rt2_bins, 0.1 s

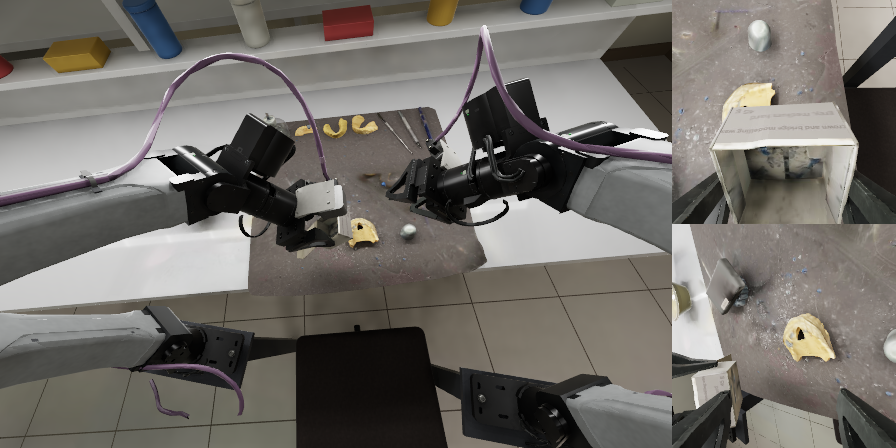R 297 -66 151, 14 63 -76, -1 -77 -64, 58. L 239 69 126, 8 -64 -77, -98 -20 6, 58. Camera 55 -5 557, 41 12 -91, 15 -99 -7

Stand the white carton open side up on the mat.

0 130 127 125 114 130 130 89 125 132 124 142 130 130 94
